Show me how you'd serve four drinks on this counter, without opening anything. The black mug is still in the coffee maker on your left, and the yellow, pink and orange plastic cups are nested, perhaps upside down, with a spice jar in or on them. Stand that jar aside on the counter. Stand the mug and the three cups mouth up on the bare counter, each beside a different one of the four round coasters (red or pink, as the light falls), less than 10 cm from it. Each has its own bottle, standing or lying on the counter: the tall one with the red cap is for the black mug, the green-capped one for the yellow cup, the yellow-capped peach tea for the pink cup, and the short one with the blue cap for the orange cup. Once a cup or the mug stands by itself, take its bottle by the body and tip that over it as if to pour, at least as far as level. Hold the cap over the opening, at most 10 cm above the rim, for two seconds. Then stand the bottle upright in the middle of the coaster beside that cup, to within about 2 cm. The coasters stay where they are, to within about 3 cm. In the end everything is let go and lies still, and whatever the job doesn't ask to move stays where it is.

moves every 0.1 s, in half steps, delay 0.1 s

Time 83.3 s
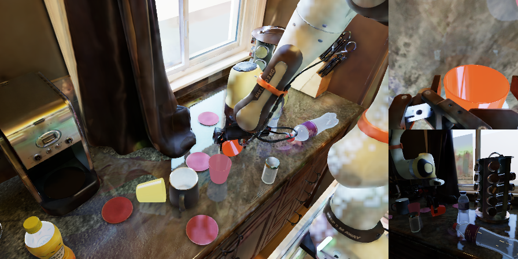C542 R539680423499600503401500484088e589525371

hold
hold
R501500497500500500460
R501500497500500500460
R501500497500500500460
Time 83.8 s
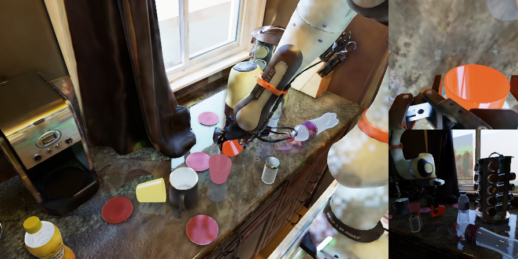C542 R539680423499600503401500484081e589525371

R501500497500500500460
R502470499502498499460
R502442499501498497460
R499420507498514505490
